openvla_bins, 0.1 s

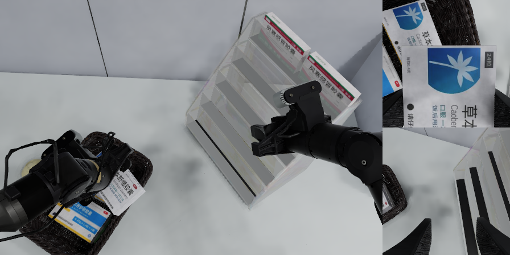R 141 -1 654, -46 -16 87, 86 -30 40, 43. L -175 99 734, 7 12 99, 75 -66 3, 73. Camera 897, 4 -50 -86

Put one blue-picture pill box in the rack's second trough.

123 133 125 124 121 134 110 135 124 126 132 135 132 176
